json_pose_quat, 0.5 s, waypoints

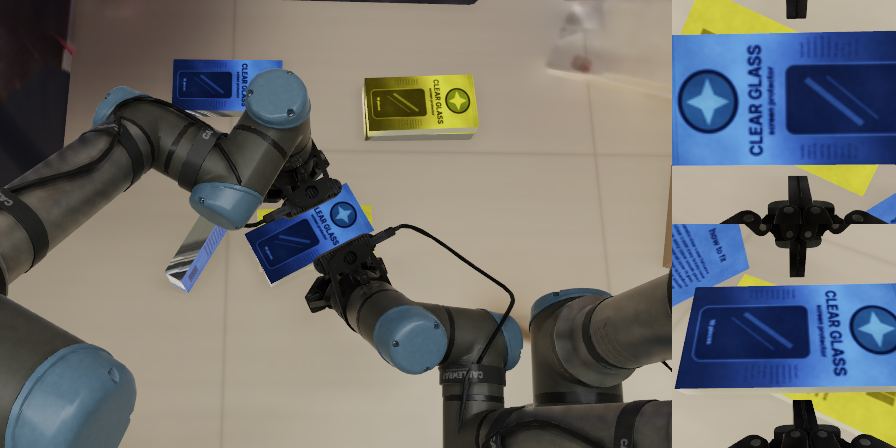R 271 -66 53, 49 27 -83, 47 -88 0, 0. L 386 -4 60, -9 -5 -99, -47 88 0, 0. Camera 1 -1 1236, 28 -6 -96, -1 -100 6
{"right": {"position": [0.271, -0.066, 0.053], "rotation": [0.073, -0.928, -0.232, -0.283], "gripper": 0.000}, "left": {"position": [0.386, -0.004, 0.060], "rotation": [0.050, 0.243, -0.969, 0.015], "gripper": 0.000}}

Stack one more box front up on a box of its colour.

{"right": {"position": [0.273, -0.067, 0.045], "rotation": [0.073, -0.929, -0.232, -0.279]}, "left": {"position": [0.385, -0.004, 0.051], "rotation": [0.052, 0.243, -0.969, 0.014]}}
